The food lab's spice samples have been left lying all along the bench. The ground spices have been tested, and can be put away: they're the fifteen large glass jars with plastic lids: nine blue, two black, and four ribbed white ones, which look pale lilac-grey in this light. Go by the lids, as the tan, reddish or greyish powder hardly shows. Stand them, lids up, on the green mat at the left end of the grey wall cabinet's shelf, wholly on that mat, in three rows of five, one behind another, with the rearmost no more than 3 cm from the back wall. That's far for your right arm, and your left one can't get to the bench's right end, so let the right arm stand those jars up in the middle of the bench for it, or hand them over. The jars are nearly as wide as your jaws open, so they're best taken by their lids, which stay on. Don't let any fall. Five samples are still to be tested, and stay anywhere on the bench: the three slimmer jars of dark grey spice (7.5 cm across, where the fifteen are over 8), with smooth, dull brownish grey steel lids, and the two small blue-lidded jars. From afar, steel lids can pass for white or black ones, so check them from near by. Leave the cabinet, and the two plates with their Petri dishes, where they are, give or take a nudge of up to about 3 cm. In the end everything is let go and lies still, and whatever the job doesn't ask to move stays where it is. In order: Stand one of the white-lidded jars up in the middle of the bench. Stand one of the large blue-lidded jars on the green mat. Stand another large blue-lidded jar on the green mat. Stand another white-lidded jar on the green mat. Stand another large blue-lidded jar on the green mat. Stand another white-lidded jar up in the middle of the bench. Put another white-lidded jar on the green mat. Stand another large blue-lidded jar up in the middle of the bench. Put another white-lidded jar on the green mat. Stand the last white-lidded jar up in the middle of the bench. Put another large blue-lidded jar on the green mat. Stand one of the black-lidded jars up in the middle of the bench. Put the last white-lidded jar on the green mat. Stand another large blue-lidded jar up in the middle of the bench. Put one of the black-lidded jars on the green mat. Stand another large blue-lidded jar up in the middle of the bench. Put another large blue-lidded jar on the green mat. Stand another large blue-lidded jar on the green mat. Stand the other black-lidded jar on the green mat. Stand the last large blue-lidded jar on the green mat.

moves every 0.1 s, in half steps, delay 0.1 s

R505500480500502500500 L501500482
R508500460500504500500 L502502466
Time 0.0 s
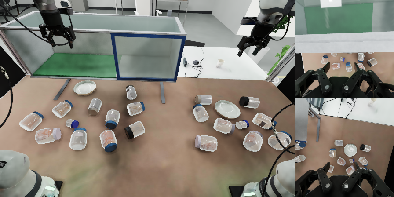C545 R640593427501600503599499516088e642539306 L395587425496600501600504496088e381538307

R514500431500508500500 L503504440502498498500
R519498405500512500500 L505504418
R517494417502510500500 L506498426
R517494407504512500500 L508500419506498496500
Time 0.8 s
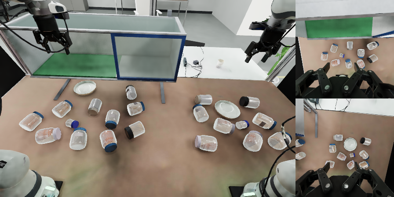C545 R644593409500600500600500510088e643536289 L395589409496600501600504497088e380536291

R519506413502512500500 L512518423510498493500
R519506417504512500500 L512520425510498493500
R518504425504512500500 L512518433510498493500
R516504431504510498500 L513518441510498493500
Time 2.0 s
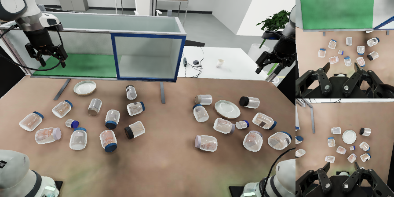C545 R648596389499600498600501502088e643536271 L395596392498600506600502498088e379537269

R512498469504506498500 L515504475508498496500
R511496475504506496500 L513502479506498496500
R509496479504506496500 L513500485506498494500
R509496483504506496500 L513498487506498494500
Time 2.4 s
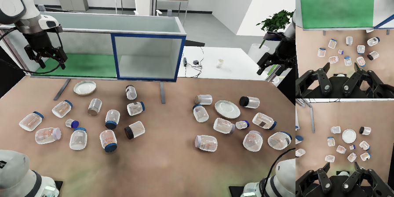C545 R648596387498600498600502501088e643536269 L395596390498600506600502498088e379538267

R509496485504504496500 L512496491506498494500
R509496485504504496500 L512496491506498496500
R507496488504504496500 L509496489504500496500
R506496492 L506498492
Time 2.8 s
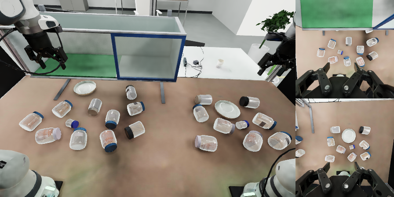C545 R649596386499600499600501499088e643537268 L396596389499600508600501499088e378538266

R502498496 L502498494
hold
hold
R500502504 L500502504
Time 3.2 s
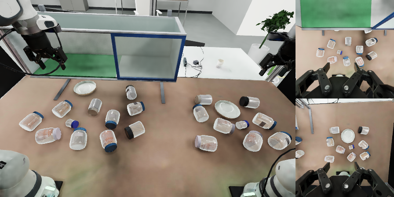C545 R649596385500600500600500499088e643537265 L396596388500600509600500499088e378539264

R500500504 L502502504
L502500504
L502500504
L500500504
L500500504
L500500504
L500500504
L500500504
L500500504
L500500504
L500500504
L500500504
L500498504
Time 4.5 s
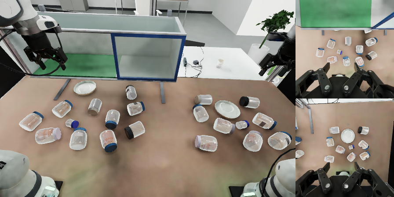C545 R649596385500600500600500498088e643537266 L397596388500600508600500499088e378539264

L500496504
L500496502
hold
hold
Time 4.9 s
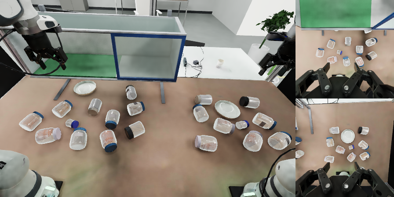C545 R649596386500600500600500498088e643537266 L397596389500600508600500499088e378539265

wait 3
R498504496498498500500 L502504496500504502500
R494506494498496500500 L504508494500506502500
R490512493498492500500 L511518489500516502500
R484518493498490500500 L515526483500522504500
R479528489498486500500 L523540475498532504500
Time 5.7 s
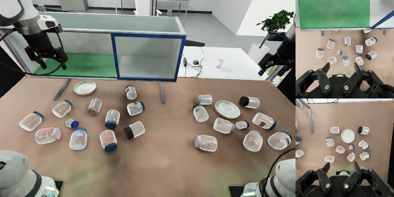C545 R648596386501600500600499499088e643537267 L398596388500600508600500494088e377539265

R473536487496482500500 L526550471500538504500
R467544484496478498500 L530560464500546506500
R463550484498476498500 L532564458502552506500
R457556484498474498500 L532566454504554506500
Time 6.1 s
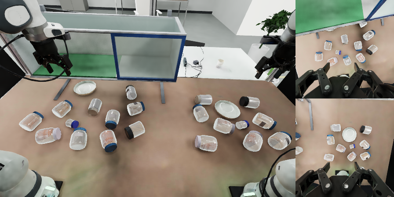C545 R644600384502600496600498506088e642537267 L404604385500600505596501473088e376539264

R455560484498472498500 L529564450504554506500
R453564481498468498500 L527562446506556506500
R451568479498466496500 L525560447506556506500
R449570477498464496500 L525560447506556506500
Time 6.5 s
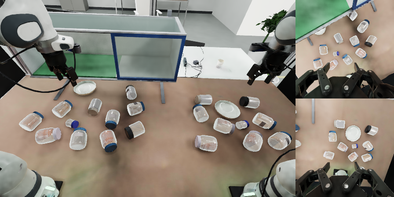C545 R637608382504600493598498519088e642537267 L411613381500600504585502448088e374539263

R447572477498464496500 L523562447506556508500
R447572475498464496500 L523562449506556508500
R449574477498464496500 L521562451506556508500
R451574477498464496500 L519562453508556508500
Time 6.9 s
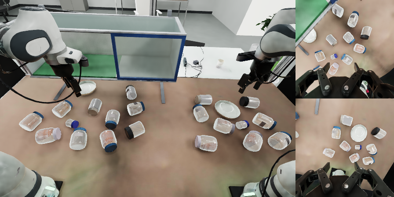C545 R629618379507599491594496534088e642537267 L417622375500600503567503426088e371540262

R451574477498464496500 L520560455508556508500
R451574477496464496500 L518560455508558508500
R449574477496464496500 L518560455508558508500
R449574479496464496500 L518560457509558510500
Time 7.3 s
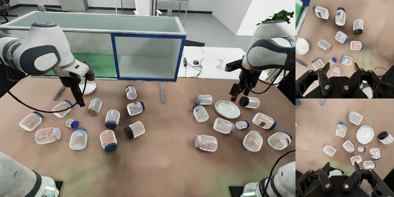C545 R621628375511599489587496549088e642537268 L424631369500600503544503410088e368540263

R451574479496464496500 L516560459509558510500
R451572477496464498500 L518560461507558510500
R451572477496464498500 L518560463507558510500
R451572475498464498500 L520562465507558510500
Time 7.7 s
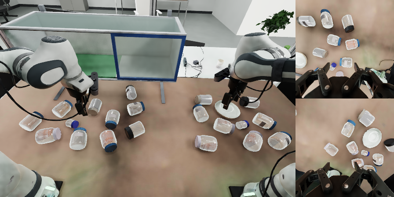C545 R612637372515598488578496562088e641536271 L429639363499600504517504402088e366540264

R453572475498464498500 L522566467505558510500
R453572475498464496500 L524568469505558510500
R452572473496464496500 L524570471505558510500
R452572473496464498500 L525570473505558510500
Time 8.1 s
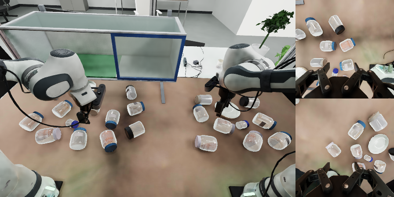C545 R604647368519598489567496574088e640536275 L435648358498600505489505401088e365539267

R453574475496464498500 L526568471503558510500
R455574474496464498500 L526568471503558510500
R454572472496464498500 L526566471503558510500
R454572472496464498500 L526566471503558510500
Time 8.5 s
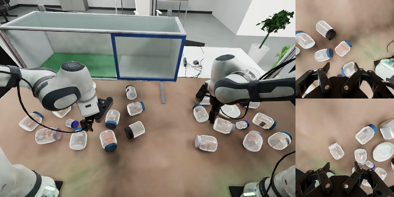C545 R596656365522597489554497584088e637536281 L441657353497600505463503407088e368537273

R454572472496464498500 L526566471503560510500
R454572470498464498500 L526566471503560510500
R454572470498464498500 L526566471504560508500
R456570470496464498500 L526566471504558508500
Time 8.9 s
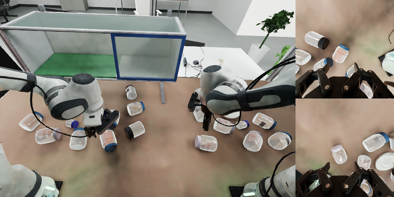C545 R589666361525596491540498592088e634536287 L447665348495600505438501421088e373536279

R460564472496468500500 L522560471502554508500
R473550479498474500500 L515548477502544508500
R479540485498480500500 L511540481502538506500
R485532489500482500500 L509532485504534506500
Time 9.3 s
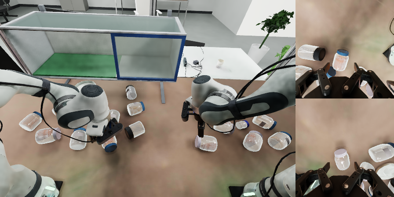C545 R583674357528596492528500596088e630537293 L452673344494600506423499437088e378535284

R485526491500484502500 L507528490504532504500
R487522491500486502500 L505524490504528504500
R490518493500488502500 L504520492504524504500
R492518492500488500500 L502518494504520504500
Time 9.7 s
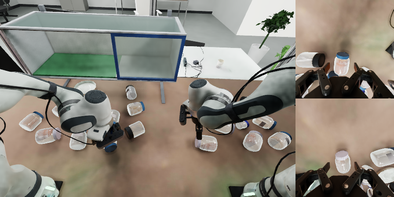C545 R581677356528596493523500597088e629537295 L454676342494600507416498446088e381535287

R492518494500488500500 L504518494504520504500
R490518493500488500500 L504518494502522502500
R488520495500488502500 L506518494502522502500
R490516497500490502500 L502514496502516502500
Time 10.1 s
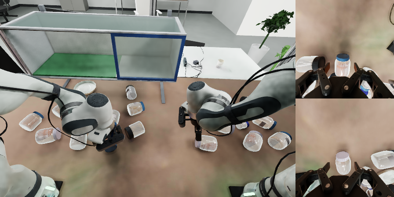C545 R580678355529596494520500598088e628538296 L455678341494600507412498452088e383535288

R494512496500492502500 L500508498504512502500
R498508498500494502500 L498504502504510502500
R498506500500494502500 L496502502504508502500
R498504500 L496502502504508502500
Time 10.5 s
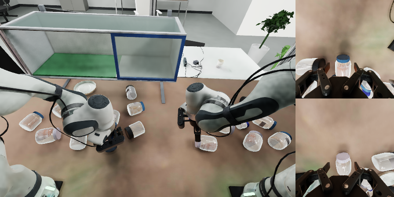C545 R579679355529596494519501598088e627538297 L455679341493600507411498454088e384536289

R498504500 L494502502504508502500
R500504498 L496502500502506502500
R502504498 L496502500
R504504498 L496502500
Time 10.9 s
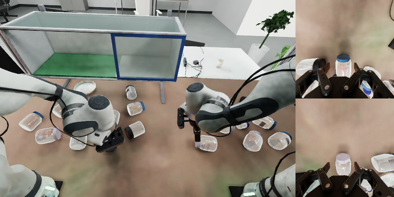C545 R578679355528596495517501599088e627538297 L455679341493599509410497457088e384536289

R506504498 L496502500
R506502500 L496502500
R506500498 L496502500
L496502500
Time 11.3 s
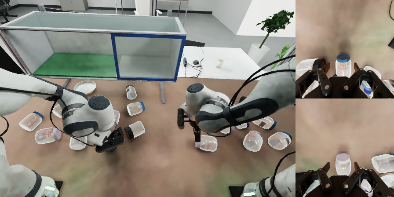C545 R579680355528596495516501599088e627538298 L455679341493599509410497457088e384536289

hold
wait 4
R508522498 L498524502
R514546497 L496550504
R520568495 L494572504
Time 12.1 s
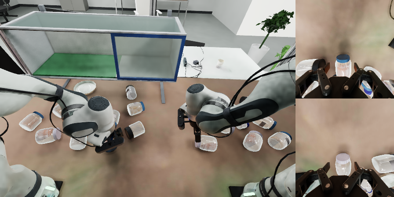C545 R580682355528596496515500599088e627538299 L455681341493599510409498459088e386536291

R520578493 L496580504
R516574493498506498500 L500574502498492500500
R512566495498506498500 L502564502498492500500
R508554498500506498500 L504550504500492500500
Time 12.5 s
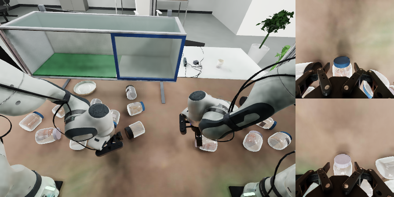C545 R583691354528596496514501599088e625540303 L453692341493599509409498459088e392537297

R506544500500506500500 L506538506500494500500
R504538500500508500500 L506528508500494500500
R502526502500508500500 L509516510500494500500
R502524502502506498500 L509514512502494502500
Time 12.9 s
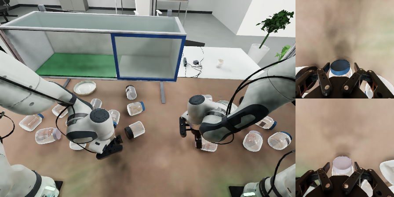C545 R584696353528596495514501599088e624541307 L453697340494599509409498459088e397539302

R502524502502506498500 L507514514502494502500
R504526500502506498500 L507518514502492500500
R502522500500506500500 L507514514500492500500
R502522500500506500500 L507514512500494500500
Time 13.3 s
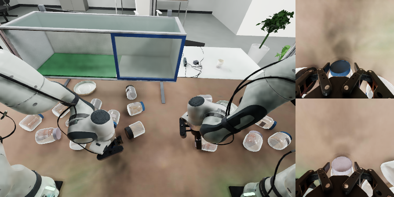C545 R585698353528596496514500599088e623542309 L453699341493599509409498459088e398540304

R502520500500506500500 L507512512500494500500
R502518500500506500500 L507510512502494500500
R500516500500506500500 L507508514502494500500
R500514500500506498500 L507506512502494500500
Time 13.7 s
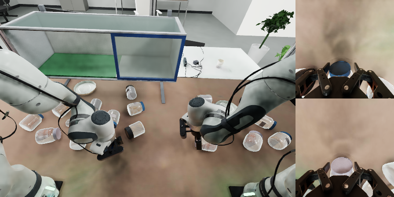C545 R585699353528596495514501599088e623543310 L453700341493599509409498459088e399540305

R500512500500506498500 L507504512500494500500
R500510500500508498500 L507502512500494500500
R498510502502508498500 L507502512500494500500
R498508502 L507502510500494500500
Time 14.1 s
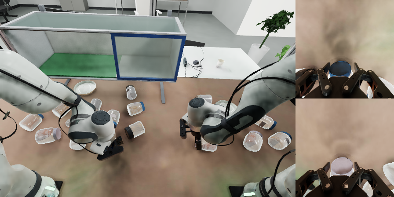C545 R585700353528596495515500599088e623543310 L453700342493599509409498458088e400540306

R496506502 L502502506
R496504504
R494502504
R496500504
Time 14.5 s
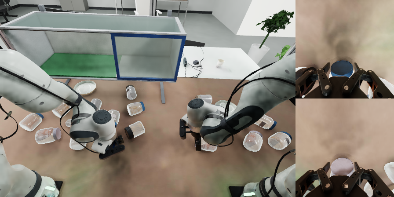C545 R585701353529596495517500599088e622543311 L454701342493599509410498457088e401541307

hold
hold
hold
hold
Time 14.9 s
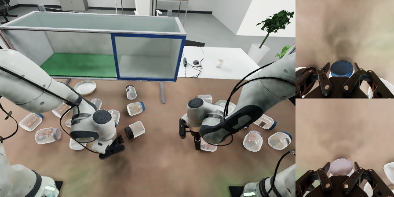C545 R585701354529596495517500599088e622543312 L454701342493599509410498457088e401541307

R500498498500498500474 L498498498500500502474
R502498498500500500474 L498498498500500502474
R502498500500500500477 L498498498500500502475
R504498500500500500491 L500498500500500500491
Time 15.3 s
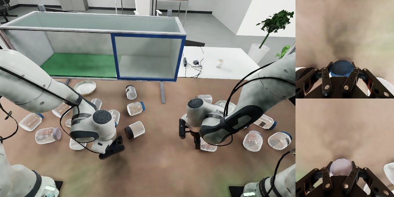C545 R585701354528596495517500599072e622543312 L454701342493599509410498457070e401541307

R502498500500500500491 L500498498500500500492
R502498500500500500491 L500498498500500500492
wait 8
L500498498500500500487
hold
hold
hold
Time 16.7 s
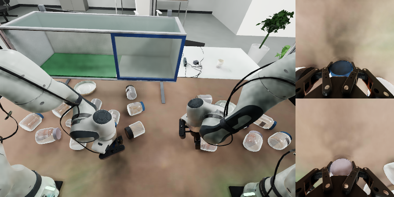C545 R585701354528596495517500599072e622543312 L454701342493599509410497456070e401541307

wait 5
R502498498500500502490 L500494502
R504496498 L498492502496500498490
R504492498500500506490 L498486504492500496490
R504488498501500510490 L496480508488502493490
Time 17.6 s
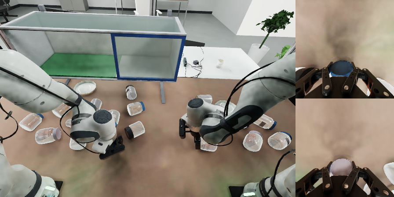C545 R585701354528596495517500598072e623543311 L454701341493600506411497455070e400541306

R504484496501498514490 L493472514483502489490
R504480494501498516490 L489464519479502487490
R504476494501500518490 L485456523473504483490
R504472492503500520490 L484448529467504480490
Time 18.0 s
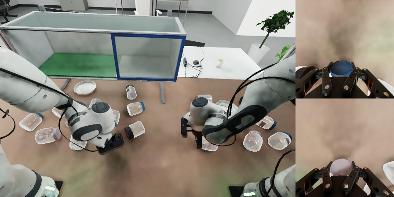C545 R586700354523597496517500599072e625542309 L454697341499600493411496455070e397539304

R504468492503500522490 L488442537463502478490
R506464492505500524490 L492438544463502476490
R508460492505500526490 L493436548463498476490
R510458493508500528490 L489436549463496474490
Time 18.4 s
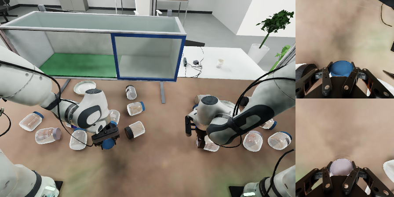C545 R587697353511599496517502598072e628539303 L452689343510595471410496456070e393538303

R510458497507498526490 L480426541468488472490
R510458499509498526490 L472418536472480471490
R508466500509500518490 L473434528483482479490
R506468502507500516490 L469426518491478480490
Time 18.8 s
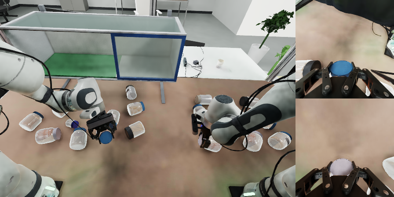C545 R589693353499600498517502599072e631537296 L449679346524586456413499450070e388537302

R502470500507500516490 L464420510495474482490
R496472502507500518490 L462422504497474482490
R496472502507500518490 L450418497501470482490
R496470500507500518490 L446414493505466482490
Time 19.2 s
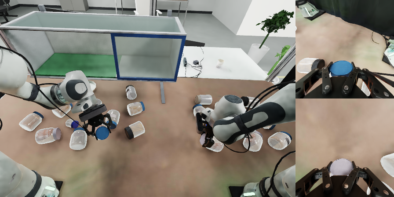C545 R590692353493600500517502598072e633536292 L447668346537581455420503440070e382536293

R496470500507498518490 L443416491507464484490
R496468500507498520490 L441412489509462483490
R496466500507500522490 L441410489509458485490
R494466500507500520490 L446416493507458488490
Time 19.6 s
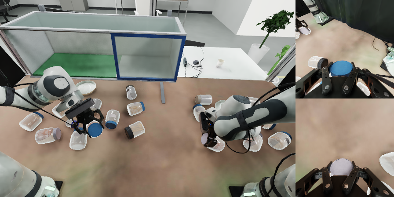C545 R592690353485599501517502599072e635536289 L441656343550578462430511429070e373537275

R490464503507500522490 L444416501509456485490
R486462505507500524490 L440414509509454483490
R486464505505500524490 L447426513507458484490
R482462507505500524490 L443428523507458482490
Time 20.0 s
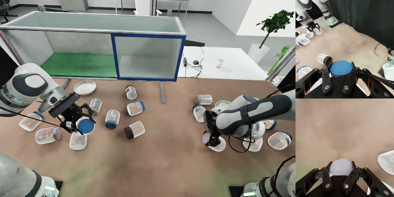C545 R593687353476597503517501599072e638535286 L435645342562574474445517418070e367544255

R476460509505500526490 L438428531507456480490
R474462505503498524490 L444438535507460484490e515560405
R468458510503498526490 L438438543507460482490e526552420
R463456512504500528490 L435438552507458480490
